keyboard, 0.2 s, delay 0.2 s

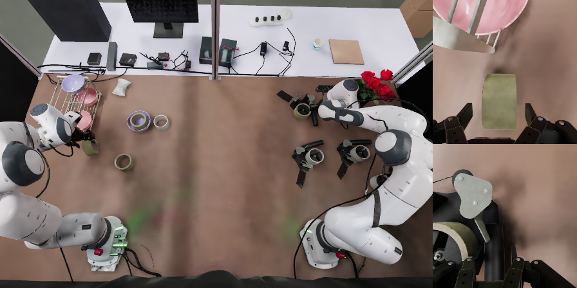R 633 1151 697, 0 98 18, 100 0 0, 43. L -702 1096 447, 1 100 -2, 94 0 34, 78. Camera 1182, 1 92 38, 100 -1 0

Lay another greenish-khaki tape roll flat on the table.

R> r17 s16 L> x1
